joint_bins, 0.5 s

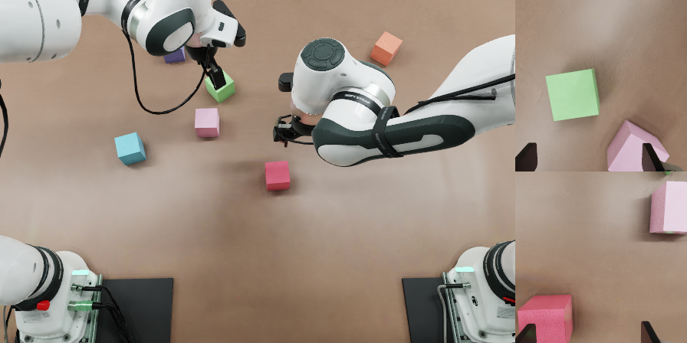R joints 25 10 29 -128 -8 137 58, 308 -84 141, 1 -1 -100, 6 -100 1, 89. L joints -16 22 -22 -112 11 134 14, 502 153 145, 3 -4 -100, -86 -51 0, 89. Camera -98 24 1029, 35 1 -94, -1 -100 -1

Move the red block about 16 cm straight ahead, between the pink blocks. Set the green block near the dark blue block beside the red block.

140 135 128 136 122 126 142 255 122 141 134 150 130 116 113 254
